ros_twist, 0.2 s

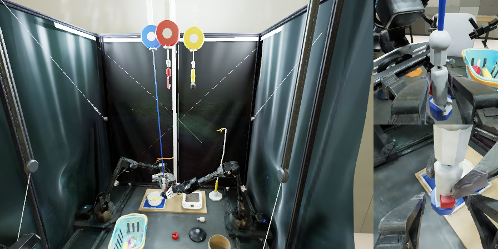R 97 65 184, 43 79 -43, 87 -49 -5, 52. L 97 61 238, -96 -26 -1, -26 96 4, 21. Camera -999 -168 1026, 96 6 -28, 6 -100 1

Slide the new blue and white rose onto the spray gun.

right_twist: {linear: {x: -0.005, y: 0.001, z: 0.008}, angular: {x: 0.00, y: -0.03, z: 0.02}}
right_gripper: {position: 0.054}
left_twist: {linear: {x: 0.000, y: 0.001, z: -0.002}, angular: {x: 0.00, y: 0.00, z: 0.00}}
left_gripper: {position: 0.000}
